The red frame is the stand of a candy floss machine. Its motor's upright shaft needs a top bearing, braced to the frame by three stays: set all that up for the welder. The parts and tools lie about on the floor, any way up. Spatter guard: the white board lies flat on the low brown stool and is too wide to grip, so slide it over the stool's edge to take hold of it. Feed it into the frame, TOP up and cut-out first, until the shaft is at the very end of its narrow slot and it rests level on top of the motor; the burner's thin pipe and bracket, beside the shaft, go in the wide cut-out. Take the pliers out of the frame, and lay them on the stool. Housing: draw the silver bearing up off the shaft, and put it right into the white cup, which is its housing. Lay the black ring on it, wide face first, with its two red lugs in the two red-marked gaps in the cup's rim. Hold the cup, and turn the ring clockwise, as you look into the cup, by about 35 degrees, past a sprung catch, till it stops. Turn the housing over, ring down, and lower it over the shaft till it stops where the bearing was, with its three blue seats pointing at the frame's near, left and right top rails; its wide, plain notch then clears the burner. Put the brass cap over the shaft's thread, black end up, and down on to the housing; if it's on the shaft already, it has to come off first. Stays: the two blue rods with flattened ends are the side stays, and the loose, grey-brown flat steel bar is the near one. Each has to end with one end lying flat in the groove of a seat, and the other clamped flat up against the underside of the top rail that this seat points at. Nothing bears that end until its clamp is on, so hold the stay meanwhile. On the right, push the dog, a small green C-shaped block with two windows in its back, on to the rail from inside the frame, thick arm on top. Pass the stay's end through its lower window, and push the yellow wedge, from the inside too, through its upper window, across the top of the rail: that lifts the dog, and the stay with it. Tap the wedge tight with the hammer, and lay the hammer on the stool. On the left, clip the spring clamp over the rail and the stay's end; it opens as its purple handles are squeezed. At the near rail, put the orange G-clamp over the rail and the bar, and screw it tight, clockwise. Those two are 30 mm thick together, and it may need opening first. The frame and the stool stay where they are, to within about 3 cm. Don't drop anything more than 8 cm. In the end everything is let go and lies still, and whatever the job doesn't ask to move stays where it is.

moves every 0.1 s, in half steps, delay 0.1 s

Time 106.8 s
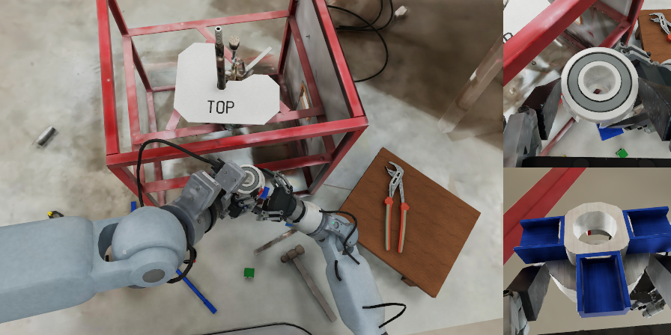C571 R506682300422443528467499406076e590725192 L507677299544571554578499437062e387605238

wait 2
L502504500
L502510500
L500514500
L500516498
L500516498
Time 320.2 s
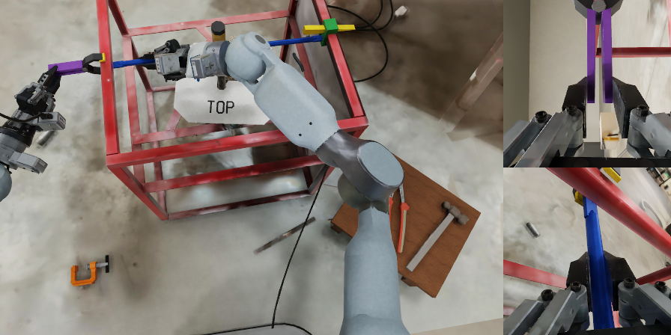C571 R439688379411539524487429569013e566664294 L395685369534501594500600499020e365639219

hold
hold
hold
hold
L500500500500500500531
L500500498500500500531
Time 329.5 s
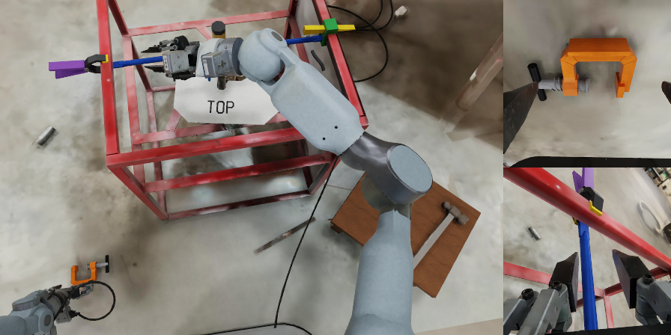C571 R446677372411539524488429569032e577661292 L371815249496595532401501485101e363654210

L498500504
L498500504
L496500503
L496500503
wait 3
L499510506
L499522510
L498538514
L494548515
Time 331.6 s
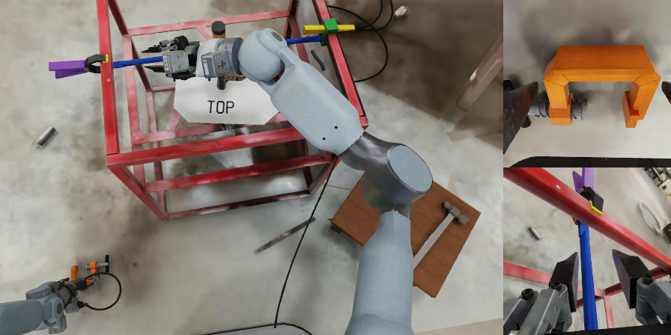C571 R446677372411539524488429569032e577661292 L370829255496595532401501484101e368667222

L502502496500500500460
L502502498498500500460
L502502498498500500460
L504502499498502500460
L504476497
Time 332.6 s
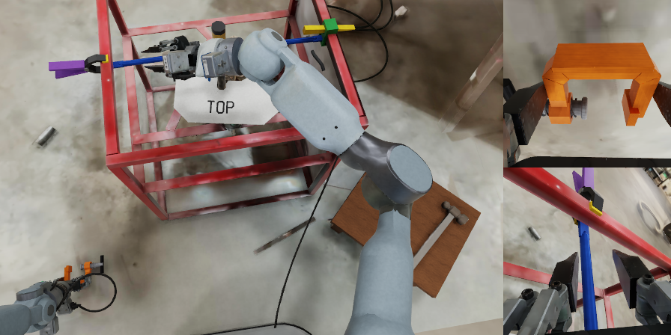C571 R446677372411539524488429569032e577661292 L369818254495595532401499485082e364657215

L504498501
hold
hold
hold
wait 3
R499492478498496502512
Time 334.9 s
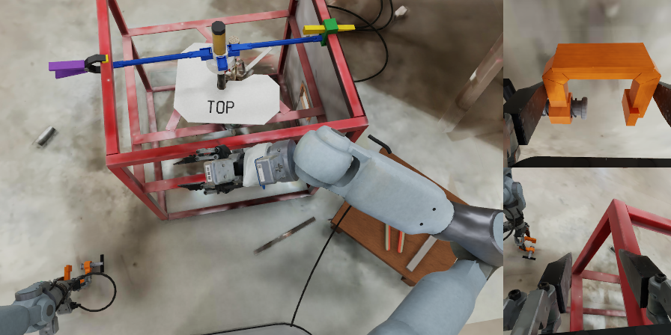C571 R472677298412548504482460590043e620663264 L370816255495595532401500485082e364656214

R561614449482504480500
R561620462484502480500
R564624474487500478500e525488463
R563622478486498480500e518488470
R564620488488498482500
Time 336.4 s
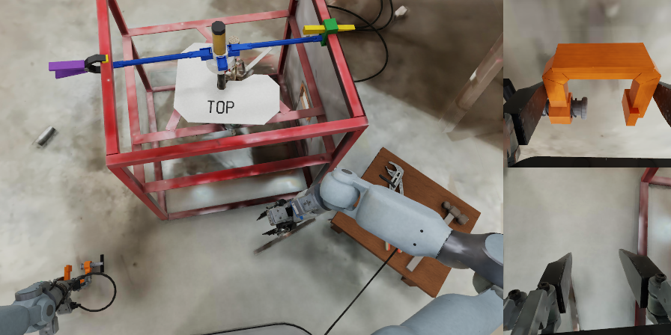C571 R520764288441579483463492593043e628667249 L370816255495595532401500485082e364656214

R570626503495492489500
R570626501495492489500
R570626501497492490500
R564616502497492492500
R560606502497492494500
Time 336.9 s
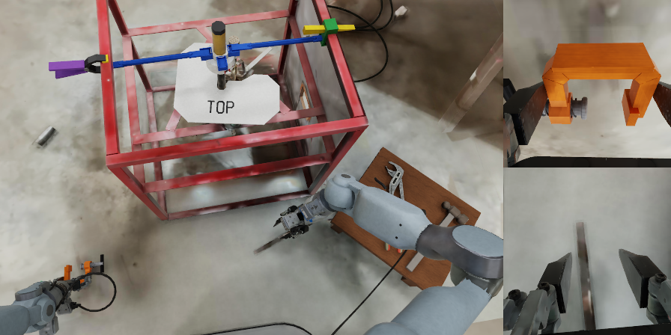C571 R538797289450583476454498589043e622677255 L370816255495595532401500485082e364656214

R534582500499496494500
R513564494
R497540492
R499530492
R500516498
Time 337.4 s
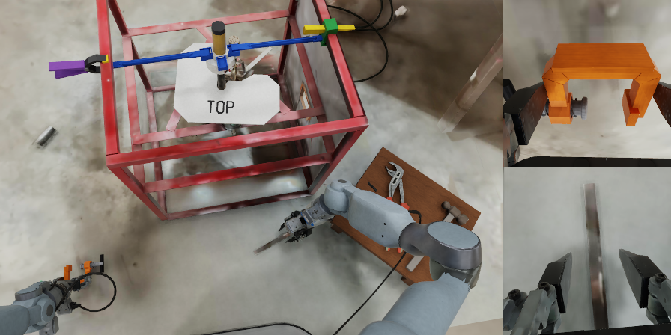C571 R543813288454585474452501588043e616685258 L370816255495595532401500485082e364656214

R500506498
hold
hold
R487522494
R473542488
R470546482500498500500
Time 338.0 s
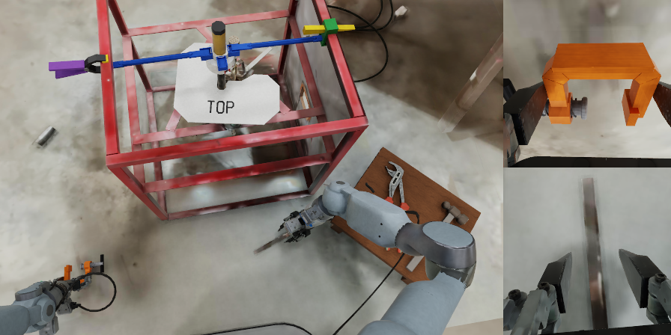C571 R542817288454585474452500588043e614687258 L370816255495595532401500485082e364656214

R478542483
R483536488
R483530488
R491518493
R497506496
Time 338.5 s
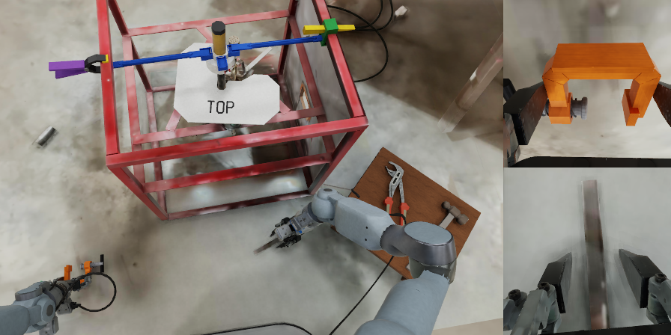C571 R536826285454585474451500587043e609693260 L370816255495595532401500485082e364656214

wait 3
R498502500
R498504500
R500506498
R500506498
R500506498
R500504500
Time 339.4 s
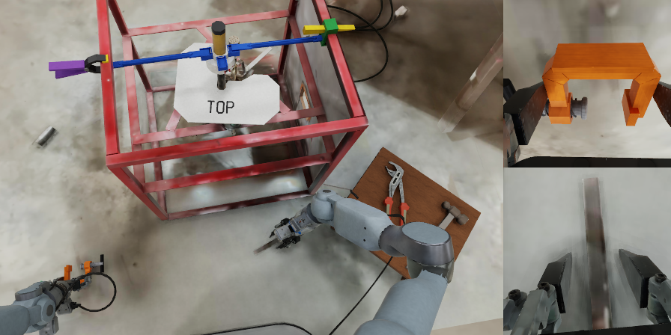C571 R536827285454585474451500587043e608694260 L370816255495595532401500485082e364656214

R500504500
R500504500
R498506500
R498506500
R500506498
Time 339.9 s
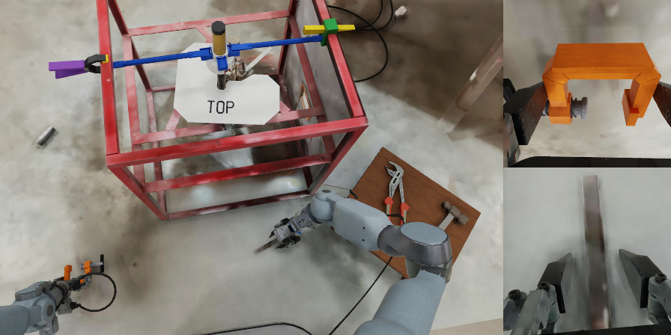C571 R536828285454585474451500587043e607694260 L370816255495595532401500485082e364656214

R500506498
R500500500
hold
R500498500
R500498500
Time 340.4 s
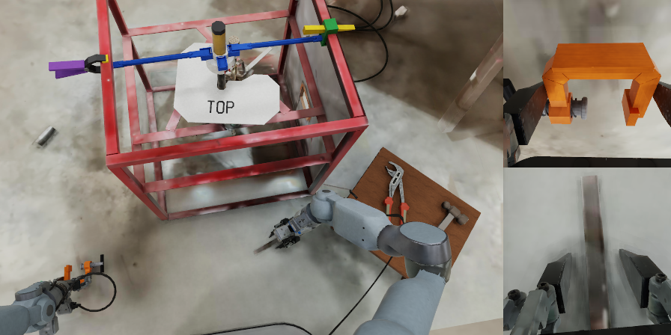C571 R536828285454585474451500587044e607695260 L370816255495595532401500485082e364656214

hold
hold
hold
R500498500500500500460
R500498500500500500460
R500500500500500500468
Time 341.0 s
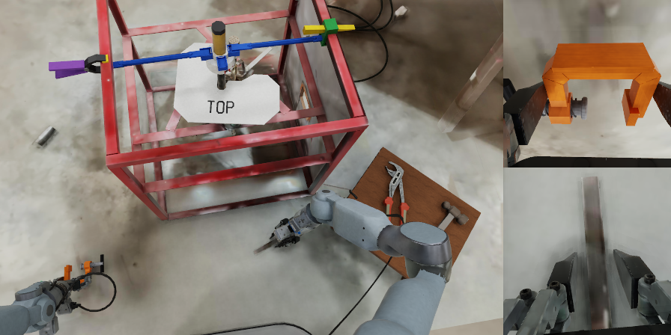C571 R536828284454585474451500587025e607694260 L370816255495595532401500485082e364656214

R500500500500500500485
R500500500500500500485
R500500500500500500485
R500474500
R500450500
R495434505
R489432507
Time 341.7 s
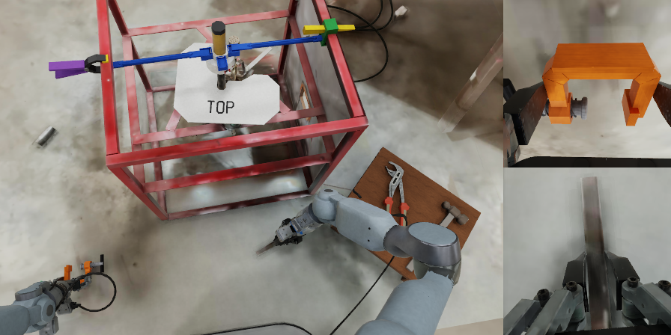C571 R538822284455585473451501587017e611691259 L370816255495595532401500485082e364656214

R489456507
R491482505
R494496501
R496496501
R496496501
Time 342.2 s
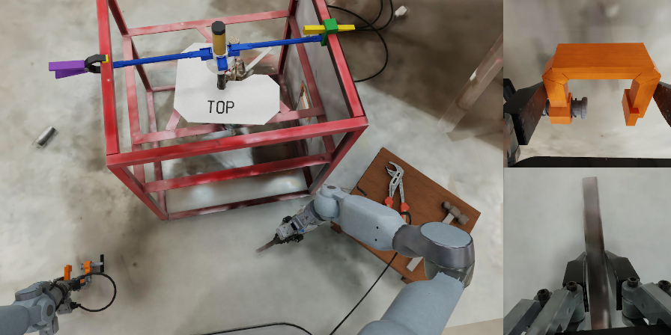C571 R537815284454585474451501587017e614686258 L370816255495595532401500485082e364656214

R496496503
R498498504
R498498504
R498498504
R496498503
R496498503
R498498504
R498498504
R498498504
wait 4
R492476501502492502490 L521492509503500494490
R483454504503486504490 L540484515504498488490
R471422506505478509490 L573470530505500480490
R467404504507476509490 L593460542507500475490
R467398504507480511490 L603454546510500473490
R472398498505484511490 L603454544507500475490
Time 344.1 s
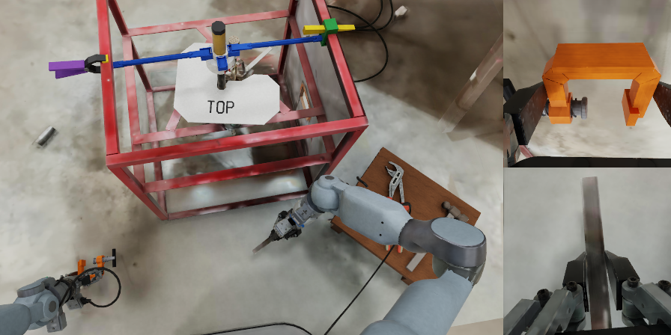C571 R531799285454583469439495579017e617681259 L385810260509593535402515485082e363654211

R476402497503488508490 L602452541507500475490
R476400497503490508490 L603450544508500473490
R478400499501494510490 L600448539508500473490
R480400499501498508490 L600446541508500473490
R482402502501502508490 L598444539507500475490
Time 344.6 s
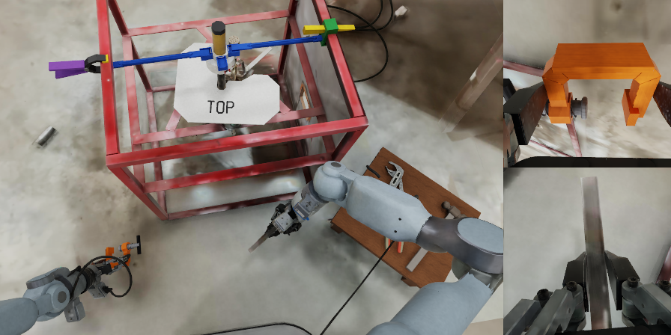C571 R526775284450580466433489574017e622672257 L410799269529587541408538486082e362652208

R480400499501502508490 L598442537507502475490
R484402502501504508490 L598438535508502473490
R481400504501506508490 L594436534507500475490
R481402508499510506490 L595432532505500474490
R479402509499510506490 L597430531506502472490
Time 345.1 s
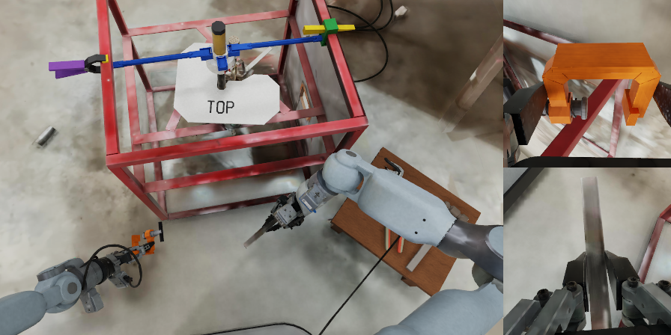C571 R522750285443576468438486577017e627664252 L434784278547576545419558488082e362651208

R480402512501510508490 L593426530507502475490
R480400514501512508490 L589426528507502475490
R477390519499516506490 L595416526506502472490e504494517
R473380525499516506490 L597408529506502472490
R470374530501518508490 L598400525508502471490
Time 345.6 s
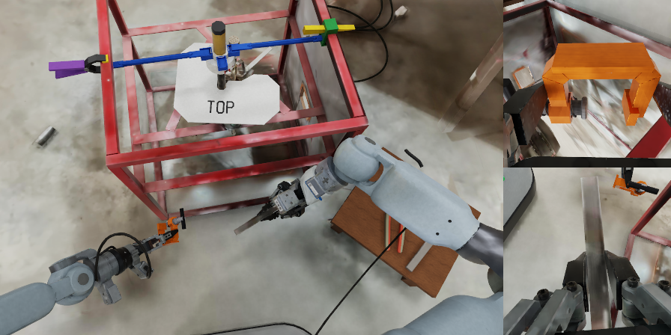C571 R516724289435572474449484584017e631658248 L456765284563561548435575491082e363650210

R472372533501522508490 L594398522506502471490
R474370533501524508490 L588396519506502472490
R475370535501524508490 L586392519506502472490
R479370538503524508490 L583388515506502472490
R481370540503526508490 L579384512506502472490
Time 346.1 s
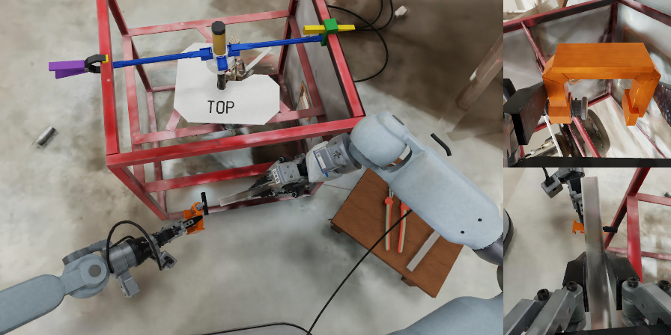C571 R509691297426566487469483593017e631653248 L478740290576541550455589494082e363650213

R486370545505528511490 L575382512506502472490
R491372551504530513490 L573382509506502472490
R498380564504532517490 L571380509506502472490
R502384577505534521490e502476496 L570378507506502472490
R507400590505534523490e503480494 L569378509506502472490
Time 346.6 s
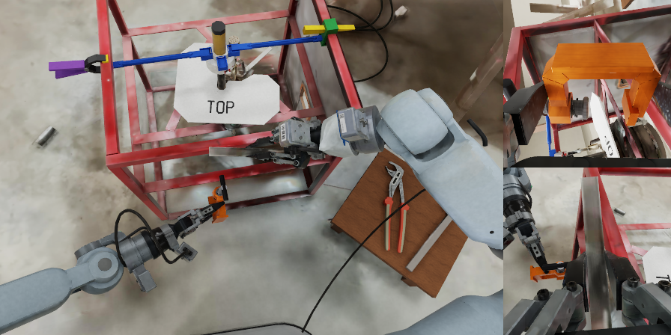C571 R506659310418557509497479598017e631649248 L495711293583521551478597497082e364649217

R511414598503536525490 L569376509504502472490
R510440592501534522490 L555394511505504478490
R506458577500528518490 L542414516504504482490
R501474567498524516490 L527438524502500486490
R502478565498524514490e497490506 L521450525503500490490
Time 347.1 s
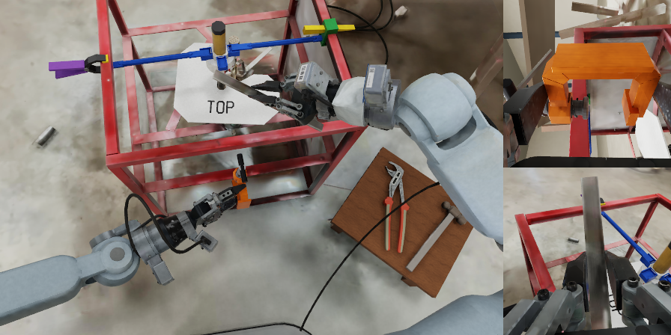C571 R507641332415539534528480594017e631647249 L508687296586503550497600499082e367648225

R500484563498524514490e497486508 L508472533
R496488562496524512490 L499486538
R491494571494528511490 L494496529
R488498581492532513490 L496496516
R486510579488534513490 L501496506
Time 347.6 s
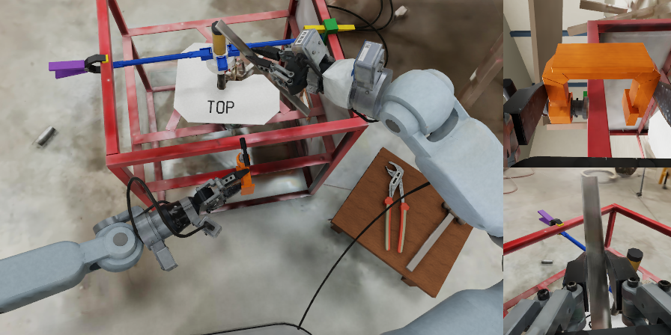C571 R506636350421530553552488584017e628646253 L509682303586500550500600500082e368647229

R485516573487534510490e475480539 L501494504
R482524562485532506490e471470541 L501494504
R484528558486532502490 L499496504
R485534551482532500490 L500496502
R486538545480532497490 L502496502
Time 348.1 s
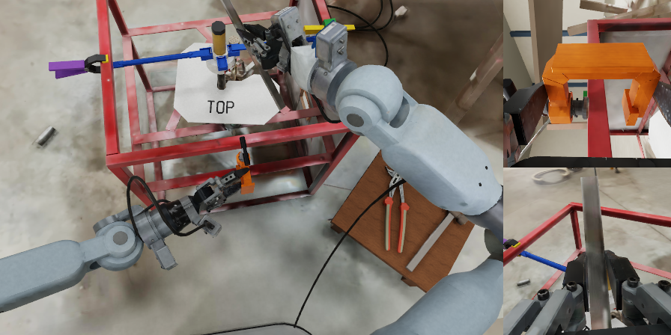C571 R502642367438534571576503565017e620642264 L509682303586500550500600500082e368647229

R489542535479532493490e452456546 L502496502
R492544529475532493490e448444542 L500496502
R499544524473532488490 L500496502
R503546521472534486490 L500496502
R502540514474528486490 L500496502
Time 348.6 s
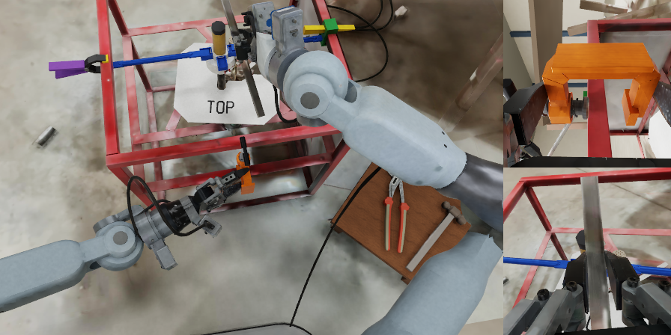C571 R500654374463555575592510538017e607633276 L509682303586500550500600500082e368647229

R500534512477522487490e440448525 L500496502
R505530511481522488490e445448519
R509528511483522488490
R505532509483518490490
R505532509483518490490
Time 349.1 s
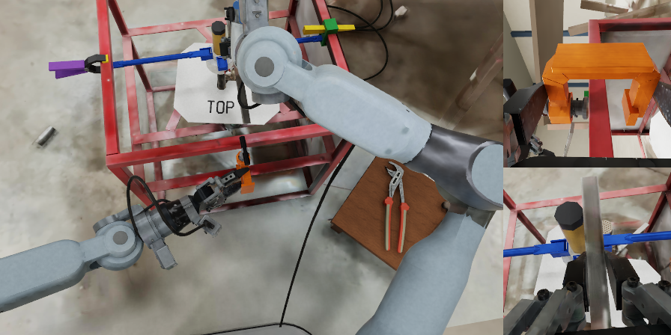C571 R499663375484572567598506517017e591623284 L509682303586500550500600500082e368647229

R503538506485518490490e450478516
R503544506487516492490e454484512
R507554507493510493490
R509560507497506496490
R506562501
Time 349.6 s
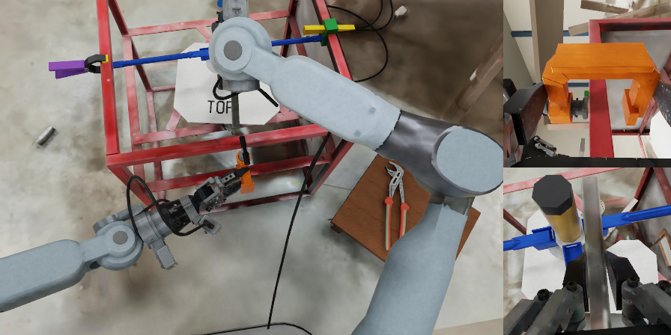C571 R499674376496580561600502505017e582621287 L509682303586500550500600500082e368647229

R502554498
R502538498
R504530501
R506516501
R504508501
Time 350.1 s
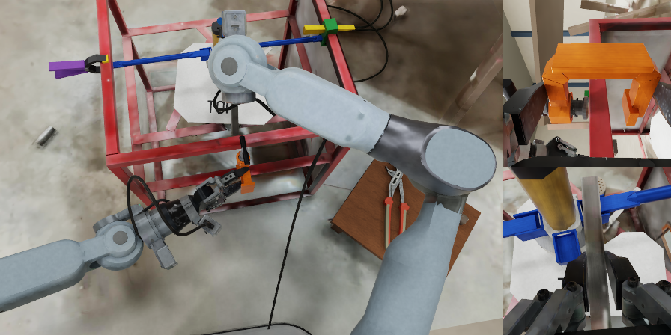C571 R499684376497580560600501504017e582625289 L509682303586500550500600500082e368647229

R504504501
R504504501
R504502501
R504502501
R504504501
R504504501
R504502501
R504502501
R504504501
R504504501
R504502501
R504502501
R504504501
R504504501
R504502501
R504502501
R504504501
R504504501
R504502501
R504502501
R504504501
R504504501
R504502501
R509502495
R512504487
R511502477
R506500471
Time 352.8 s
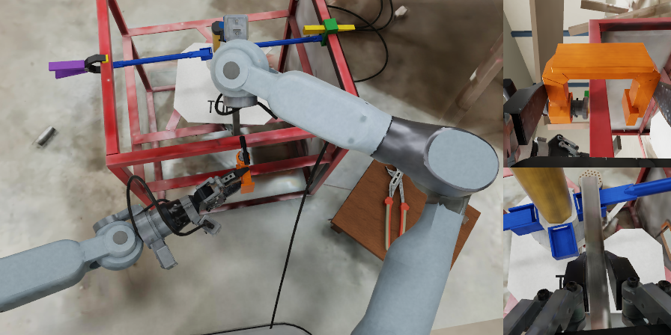C571 R500684375497580560600501504017e583625288 L509682303586500550500600500082e368647229

R504500468
R504500468
R504498470500496498490
R502498470
R495498475500492500490
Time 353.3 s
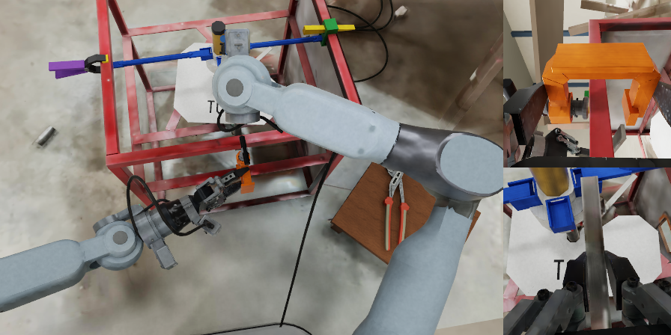C571 R500685367497580560600500505017e586625287 L509682303586500550500600500082e368647229

R488500482500490500490
R493500491500494500490
R493500495500494498490
R491500495500492498490e501488496
R491498495500492500490e501488496
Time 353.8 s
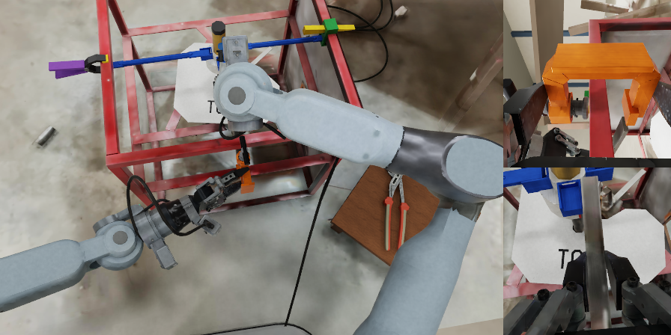C571 R498685364493581559599500511017e588625286 L509682303586500550500600500082e368647229

R491500493498492498490
R491504493498492498490
R491502495500492500490
R496502498
hold
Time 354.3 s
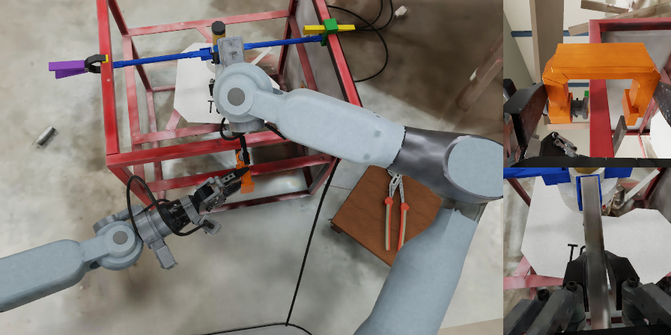C571 R495685362489581557598501518017e588623286 L509682303586500550500600500082e368647229

hold
hold
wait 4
R500500502
R499500504
R499502504498500500490
